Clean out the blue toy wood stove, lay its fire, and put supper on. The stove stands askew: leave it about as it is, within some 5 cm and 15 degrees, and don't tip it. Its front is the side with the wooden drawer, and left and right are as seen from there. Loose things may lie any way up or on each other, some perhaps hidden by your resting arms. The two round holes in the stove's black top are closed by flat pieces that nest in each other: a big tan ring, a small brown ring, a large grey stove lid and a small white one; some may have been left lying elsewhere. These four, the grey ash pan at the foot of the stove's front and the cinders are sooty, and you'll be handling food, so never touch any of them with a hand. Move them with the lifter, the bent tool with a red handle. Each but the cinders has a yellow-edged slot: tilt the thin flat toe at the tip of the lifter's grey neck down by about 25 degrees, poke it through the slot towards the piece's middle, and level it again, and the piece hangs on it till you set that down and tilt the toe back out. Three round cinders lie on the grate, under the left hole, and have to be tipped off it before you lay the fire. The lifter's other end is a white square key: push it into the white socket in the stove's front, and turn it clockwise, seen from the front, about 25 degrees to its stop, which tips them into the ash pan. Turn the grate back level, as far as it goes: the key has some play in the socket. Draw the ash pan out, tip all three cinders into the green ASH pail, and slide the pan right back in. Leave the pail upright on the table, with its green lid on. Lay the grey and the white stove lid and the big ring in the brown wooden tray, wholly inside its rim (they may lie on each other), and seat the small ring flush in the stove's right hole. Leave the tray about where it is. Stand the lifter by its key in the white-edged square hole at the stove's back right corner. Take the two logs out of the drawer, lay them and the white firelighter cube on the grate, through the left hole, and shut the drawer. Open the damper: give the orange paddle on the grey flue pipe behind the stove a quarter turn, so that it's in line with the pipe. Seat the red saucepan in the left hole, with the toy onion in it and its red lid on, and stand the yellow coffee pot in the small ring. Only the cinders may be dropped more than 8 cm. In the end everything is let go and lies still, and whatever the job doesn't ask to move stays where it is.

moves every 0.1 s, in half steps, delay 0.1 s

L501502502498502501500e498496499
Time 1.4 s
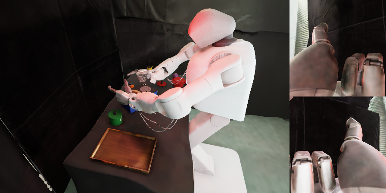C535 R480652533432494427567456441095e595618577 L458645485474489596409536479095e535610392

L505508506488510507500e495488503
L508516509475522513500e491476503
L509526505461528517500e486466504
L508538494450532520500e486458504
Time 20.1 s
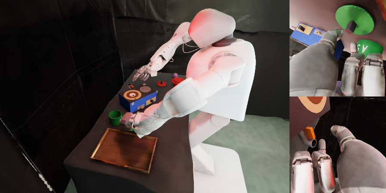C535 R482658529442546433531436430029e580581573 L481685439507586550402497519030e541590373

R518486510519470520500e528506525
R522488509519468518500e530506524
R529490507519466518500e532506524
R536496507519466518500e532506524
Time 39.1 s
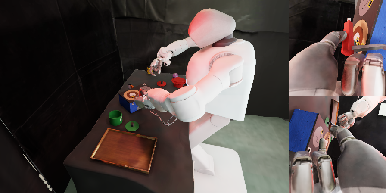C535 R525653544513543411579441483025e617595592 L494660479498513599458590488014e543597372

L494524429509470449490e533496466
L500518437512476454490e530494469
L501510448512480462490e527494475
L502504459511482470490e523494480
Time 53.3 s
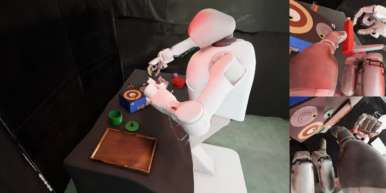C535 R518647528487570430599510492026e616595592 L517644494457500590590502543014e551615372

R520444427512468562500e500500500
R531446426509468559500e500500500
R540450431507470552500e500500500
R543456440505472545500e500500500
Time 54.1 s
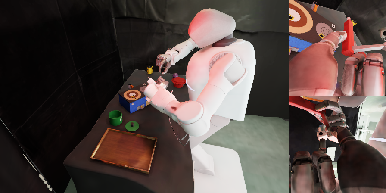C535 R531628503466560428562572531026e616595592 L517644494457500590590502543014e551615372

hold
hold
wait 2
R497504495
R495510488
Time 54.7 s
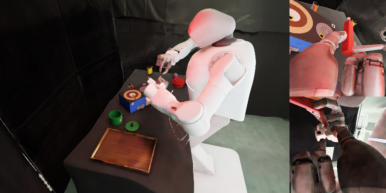C535 R531628502466560427560573532026e616595591 L517644494457500590590502543014e551615372

R496508493
R496508493
R495510490498498499500
R497508491
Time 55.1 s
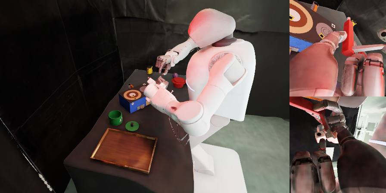C535 R530630500466559427560573532026e613596591 L517644494457500590590502543014e551615372

R496508493
R496508493
R496506493
R497506495
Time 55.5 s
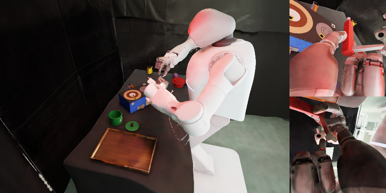C535 R529631498466559427560573532026e611597590 L517644494457500590590502543014e551615372

R497506495
R497506495
R497504495
R497504495
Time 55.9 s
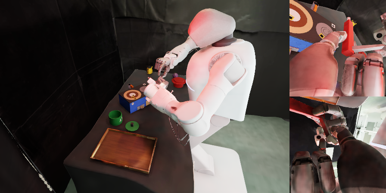C535 R529633497466559427560573532026e609597590 L517644494457500590590502543014e551615372

R497504495
R497504495
R499504496
R499506496
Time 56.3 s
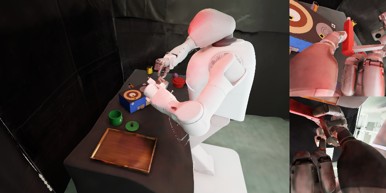C535 R528633496466559427560573532026e608598589 L517644494457500590590502543014e551615372

R497506495
R497504495
R497504495
R497504495
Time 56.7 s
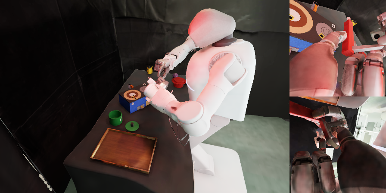C535 R528634495466559427560573532026e607598589 L517644494457500590590502543014e551615372

R499504496499500502473
R501502498499500502473
R500500500500500500495
R499500502500500500495
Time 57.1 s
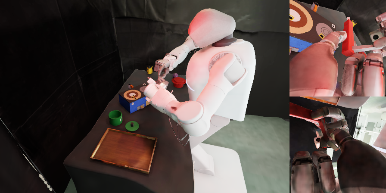C535 R528635494466559426560574531008e606599589 L517644494457500590590502543014e551615372

R499500502500500500495
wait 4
L500500500500500500526
L500500500500500500526
L500500500500500500516
hold
hold
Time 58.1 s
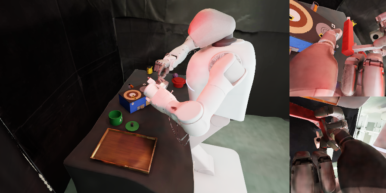C535 R527635495466559427560574531008e607599589 L517644494457500590590502543034e551615372

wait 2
L504500495
L506500487
L505502485
L505500485
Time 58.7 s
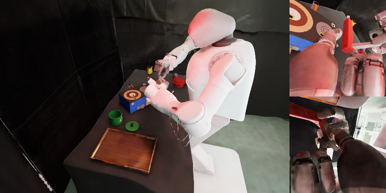C535 R527635495466559427560574531008e607599589 L518644492457500590590502543034e552614371

L507500485
L506502487
L502500492
L502500492
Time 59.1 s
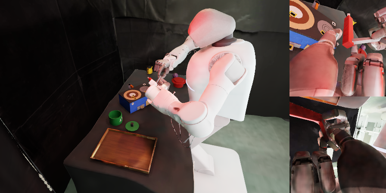C535 R527635495466559427560574531008e607599589 L519644489457500590590502543034e553613368

L505500491
L503500490
L503500490
L503500490
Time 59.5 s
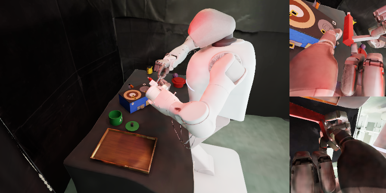C535 R527635495466559427560574531008e607599589 L520644488457500590590502543034e554612367

L502502492
L502502494
L504500495
L504500495
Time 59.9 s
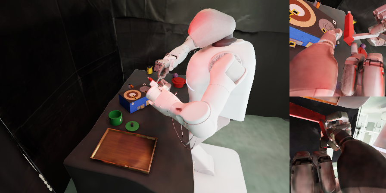C535 R527635495466559427560574531008e607599589 L521644486457500590590502543034e555611366

L502500492
L502500492
L502500492
L502500492
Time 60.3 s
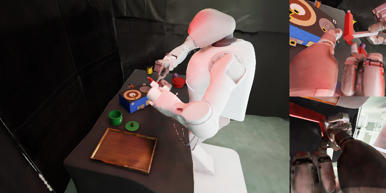C535 R527635495466559427560574531008e607599589 L522644485457500590590502543034e556610365

L502502492
L504502495
hold
hold
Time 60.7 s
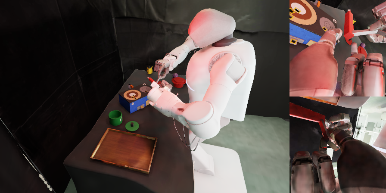C535 R527635495466559427560574531008e607599589 L522644484457500590590502543034e557609364

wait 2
R499486498495502496495e504502501
R495452496484506491495e512508502
R494420498472506487495e522512505
R497406503469506486495e525512506
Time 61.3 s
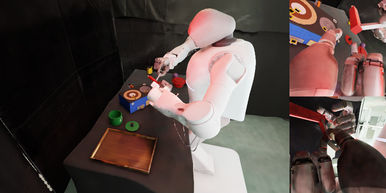C535 R527627494467553422564573523008e608600589 L522644484457500590590502543034e557609364

R503414505472504487495e525510506
R505444506481502492495e516506503
R503482503492500498495e506502502
hold
